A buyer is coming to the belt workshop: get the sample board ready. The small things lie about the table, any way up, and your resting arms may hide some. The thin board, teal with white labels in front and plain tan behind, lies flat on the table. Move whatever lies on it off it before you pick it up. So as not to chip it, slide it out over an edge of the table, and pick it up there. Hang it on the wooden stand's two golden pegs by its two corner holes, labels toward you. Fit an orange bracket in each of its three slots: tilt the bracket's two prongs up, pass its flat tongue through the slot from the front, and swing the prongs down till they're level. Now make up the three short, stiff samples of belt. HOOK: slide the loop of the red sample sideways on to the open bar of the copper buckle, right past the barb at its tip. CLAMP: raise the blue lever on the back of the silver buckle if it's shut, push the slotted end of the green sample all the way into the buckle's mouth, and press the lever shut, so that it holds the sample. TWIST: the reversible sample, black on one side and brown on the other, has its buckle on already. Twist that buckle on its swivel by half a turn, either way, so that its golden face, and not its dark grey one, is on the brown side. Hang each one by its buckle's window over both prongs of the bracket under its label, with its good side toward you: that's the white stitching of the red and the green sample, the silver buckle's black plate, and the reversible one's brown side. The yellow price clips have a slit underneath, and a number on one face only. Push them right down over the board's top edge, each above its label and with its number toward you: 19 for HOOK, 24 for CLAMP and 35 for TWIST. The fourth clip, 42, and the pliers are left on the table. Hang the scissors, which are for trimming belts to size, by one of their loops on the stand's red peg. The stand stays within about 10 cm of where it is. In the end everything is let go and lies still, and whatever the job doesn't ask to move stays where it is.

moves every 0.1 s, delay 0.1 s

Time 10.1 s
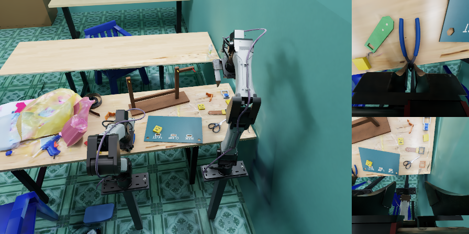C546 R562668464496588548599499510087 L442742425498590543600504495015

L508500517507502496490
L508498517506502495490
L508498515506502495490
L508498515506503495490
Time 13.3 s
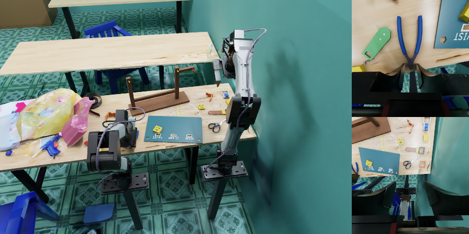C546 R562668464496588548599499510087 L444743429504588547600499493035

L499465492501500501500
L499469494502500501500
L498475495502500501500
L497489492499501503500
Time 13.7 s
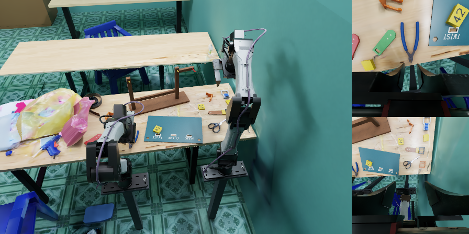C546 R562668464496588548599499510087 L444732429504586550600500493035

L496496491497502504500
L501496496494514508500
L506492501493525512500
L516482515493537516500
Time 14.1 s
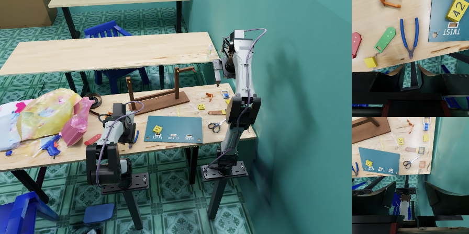C546 R562668464496588548599499510087 L444730427504588547599502487035

L524477523493545518500
L531478529493550520500
L534482529494552520500
L536489531496553520507
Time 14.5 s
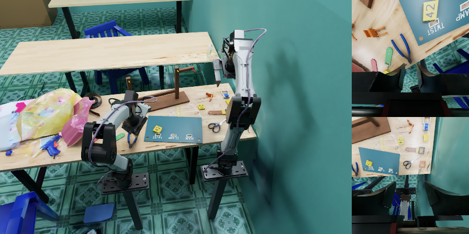C546 R562668464496588548599499510087 L453723437510592537582513444035

L536495533497553520507
L535503534498553520517
L535507536499554519514
L535517531498552518521
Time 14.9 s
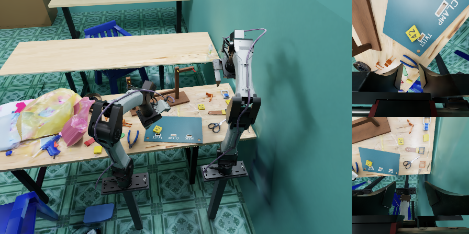C546 R562668464496588548599499510087 L466722450512595528539521411050

L537524527496550517514
L528529515494539514515
L518529506493528512507
L507519500495516508500
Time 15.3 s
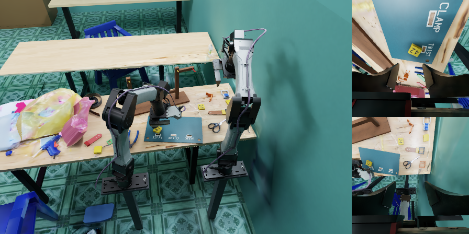C546 R562668464496588548599499510087 L477729459510598518494519402072

L503509499497509505500
L502503498499505504500
L502502497499504503500
L501503496498503503500
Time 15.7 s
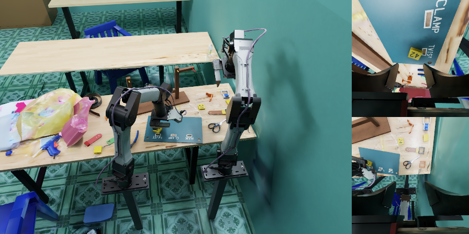C546 R562668464496588548599499510087 L478732460509598515485516403074

L501503496498502503500
L500503496498502503500
L499503496499501503500
L499502496
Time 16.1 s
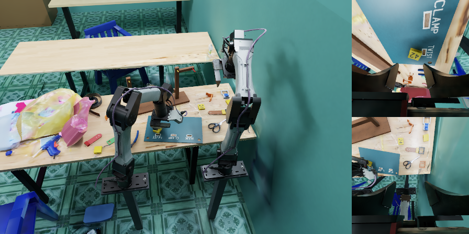C546 R562668464496588548599499510087 L479733459508599514482515403074

L499501498
L498501498
L498501498
L499501499
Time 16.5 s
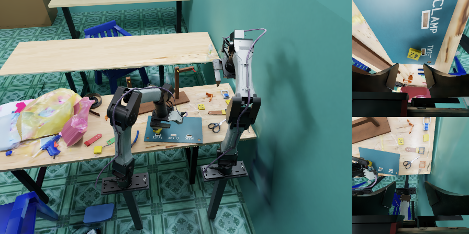C546 R562668464496588548599499510087 L479733459506599514481515403074

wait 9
L496508500497507502500
L494515502495513504500
L493525500492518506500
L494530498490519506500
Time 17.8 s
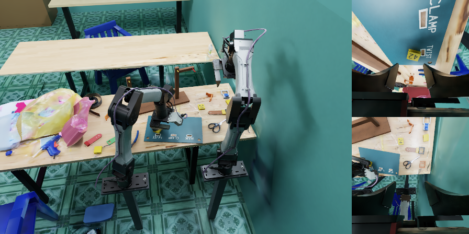C546 R562668464496588548599499510087 L478736459504599511475512404074

L494524498492516505500
L495517498494512503500
L496507500497508501500
L497503500498504501500
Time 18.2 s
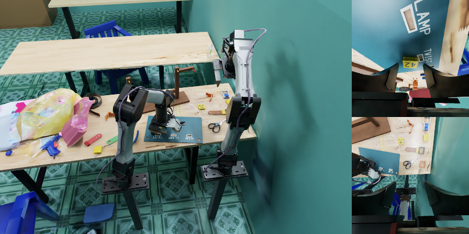C546 R562668464496588548599499510087 L477743458500600502461502408074

L497502500498502500500
L497502499
L497501500
L497500500
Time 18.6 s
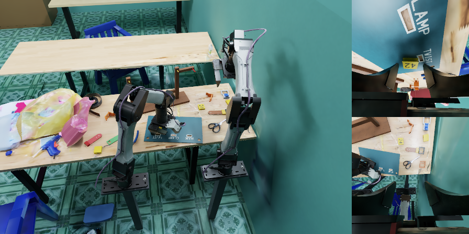C546 R562668464496588548599499510087 L477744458500600502459502409074

L498500499
hold
hold
hold
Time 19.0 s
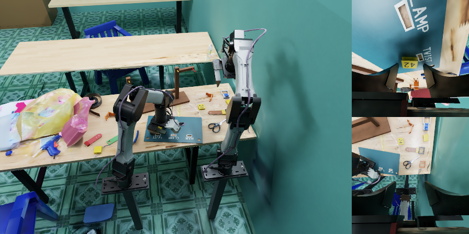C546 R562668464496588548599499510087 L476744458499600501459501409074

hold
hold
hold
L502500501500500499460
L501500501500500500460
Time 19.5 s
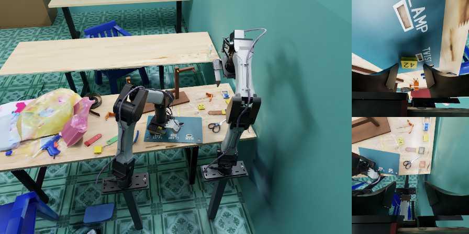C546 R562668464496588548599499510087 L476744458499600500459500409066

L501500501501500500469
L502500502501500499488
L502500502501500499489
L502500502501500499489
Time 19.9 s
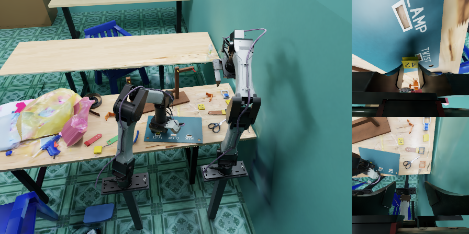C546 R562668464496588548599499510087 L476744457499600500459499409040

L502500502
L502500502
L502500502
L502500502
L502500502
L502500502
L502500502
L501500502
L501500502
L501500502
L501500502
R496507516502505500500 L500485498
R491515532504510499500 L499470494499501500490
R476530543503511500500 L502459499501501499490
R464541548503511501500 L501451501503501499490
R454546544503511502500 L498460496
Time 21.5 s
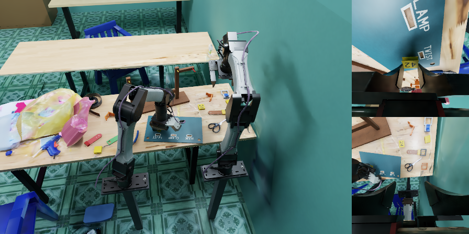C546 R556675470497588547600500507087 L478739459502600502459502409040

R451546541505512502500 L494473489499502502490
R447546535507512502500 L479482489496499504490
R445548530508512502500 L466482494496496504490
R446548519508511502500 L445477502497489504490
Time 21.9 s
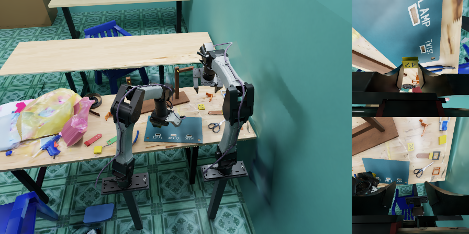C546 R539692477499590544600500502087 L477734460503600503459504409040

R447548512508510502500 L430471506498485503490
R451544511508509502500 L423467503499484503490
R453540514509509503500 L422466498499484503490
R452545519507507503500 L424467490498485503490
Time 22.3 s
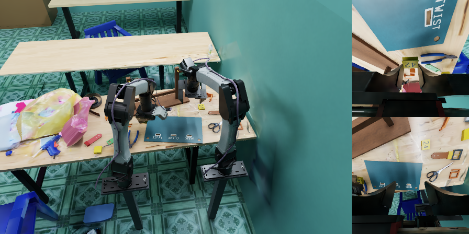C546 R521709476500589545600501499087 L455730465502600503478503403040

R449551520505504502500 L425469485498484502490
R453548534505503502500 L429470477498484502490
R458542545505504502500 L433470472498485502490
R474529546505505502500 L443473472498486502490
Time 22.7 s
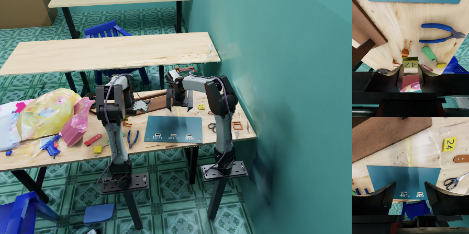C546 R507727480500590544600500499087 L430725463501600504499504400040

R484517541506504501500 L450477474499486502490
R494505526505503501500 L454488484500483502490
R497499517505503500500 L454498492502480502490
R499496513504503500500 L474517509502482502490
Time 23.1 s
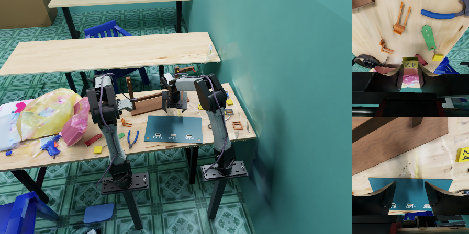C546 R501735487500590544600501497087 L412722458500600505518505402040

R500495512504503500500 L494538524501485501490
R500496512504503500500 L508548521497491500490
R501497510503503500500 L513544512496495500490
R501498509503502500500 L509524503498497501490
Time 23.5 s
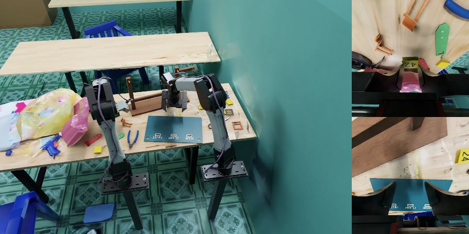C546 R501735489500589545600501497087 L408734463500600504531504405040

R501499506 L505511498498498501490
R501499504 L504506497
R501500502 L504506496498499501490
L504509495
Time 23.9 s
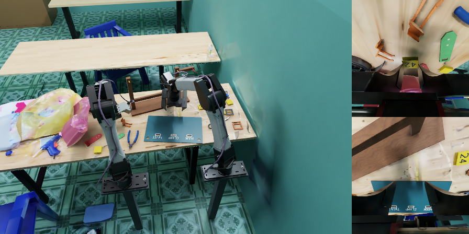C546 R501734490501588547600501496087 L409737465500600505532505405039

L504512494497499501490
L505515492496499501490
L505517491496499501490
L506515489495499500490
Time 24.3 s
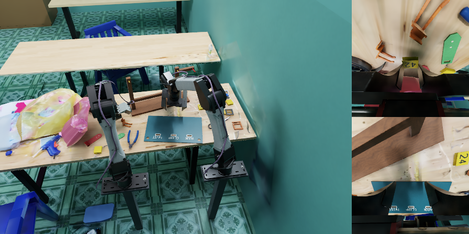C546 R501734491501588547600501495087 L408739466499600506532506406039

L506513488494499500490
L506510489494499500490
L506510489494500500490
L505509489495500500490
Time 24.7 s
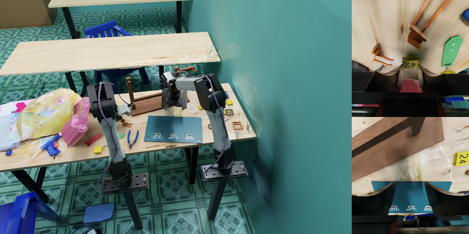C546 R501734491501588547600501495087 L409742465500600505533505406039

L505508489495500500490
L505507489495500501490
L505506490495500501490
L505506490495500501490
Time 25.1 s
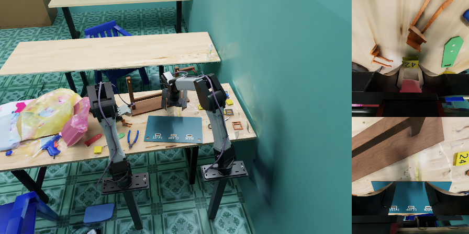C546 R501734491501588547600501495087 L409743465500600505533504406039

L505506489495500500490
L505506489495500501490
L504505490495500501490
L503503493496499501490
L500500495497499501490
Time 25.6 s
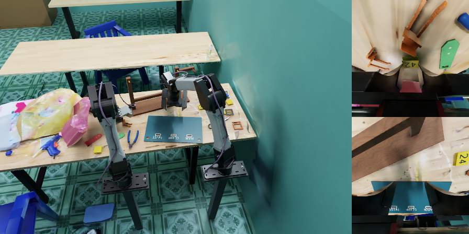C546 R501734491501588547600501495087 L410744464501600503532502405039

L498499495
L498498495
L499498496
L499499496
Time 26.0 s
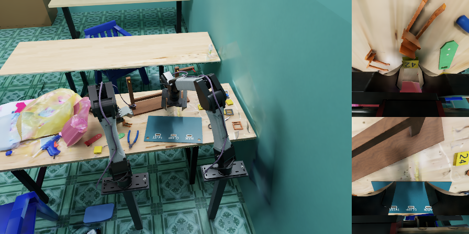C546 R501734491501588547600501495087 L411745463501600502533501406039

L499499498
hold
hold
hold
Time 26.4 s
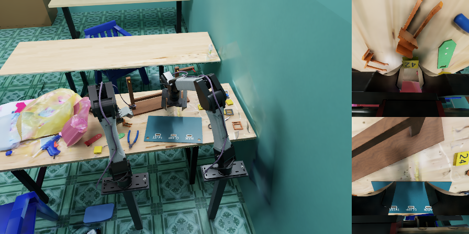C546 R501734491501588547600501495087 L411745462501600500533500406039

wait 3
L499499501
hold
hold
R502515498 L498498501501500500514
R505530496499501499500 L497498501501500500507
R505533493 L499498499500500500517
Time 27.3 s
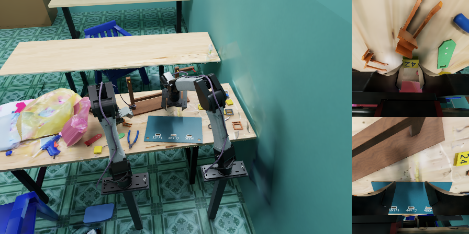C546 R501736490501588548600501495087 L411745462501600500533500406045

R502529495498501499500 L501498496498500500510
R499519497 L502486494498500500508
R497511497 L502474492497500499500
R496505494 L500465498500500500500
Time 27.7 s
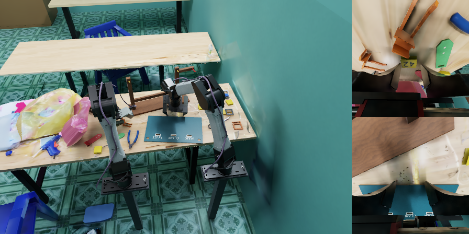C546 R502743489502589546600500495087 L411744461501600497533497406058

R494501491501500500500 L498459505503500501500
R495500486501501501500 L498465505504500501500
R495499482 L498473504504500501500
R495499472 L499481501503500501500
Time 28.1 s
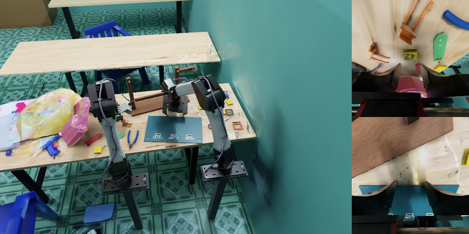C546 R502743489502588548600500495087 L410737462501600497533497406058

R495500463 L500485500503500501500
R495500456497501501500 L500485502504500501500
R495501454496500500500 L499486502504500501500
R495501455496500500500 L499486502504500501500
